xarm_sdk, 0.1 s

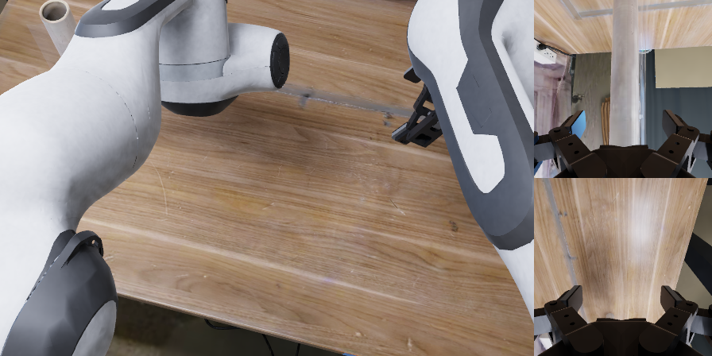R 551 -100 365, 0 35 -94, -100 1 0, 85. L 610 362 261, 15 90 -40, -99 16 -2, 85. Camera 115 -26 1042, 40 10 -91, 24 -97 0
right.set_servo_cartesian([550.6, -99.8, 365.2, 179.8, 20.3, -90.6])
right.set_gripper_position(849)
left.set_servo_cartesian([609.6, 362.4, 260.9, -177.5, 66.1, -96.9])
left.set_gripper_position(849)

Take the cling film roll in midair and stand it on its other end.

right.set_servo_cartesian([550.4, -99.6, 365.2, 179.9, 20.3, -90.6])
right.set_gripper_position(847)
left.set_servo_cartesian([603.5, 336.1, 272.9, -178.3, 66.1, -97.4])
left.set_gripper_position(850)
